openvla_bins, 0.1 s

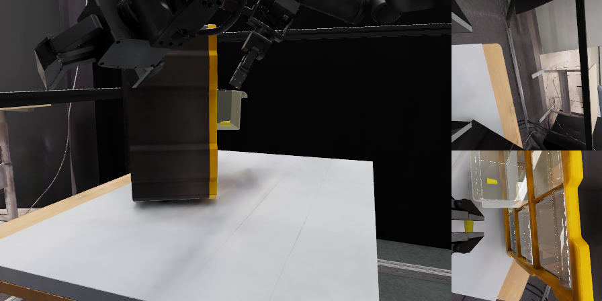R 28 -176 936, -49 87 10, -8 -16 98, 16. L -170 -78 453, -66 47 59, 59 -16 79, 107. Camera 224, 0 -98 -19

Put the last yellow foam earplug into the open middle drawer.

123 125 115 126 124 129 0 128 128 128 128 128 128 255
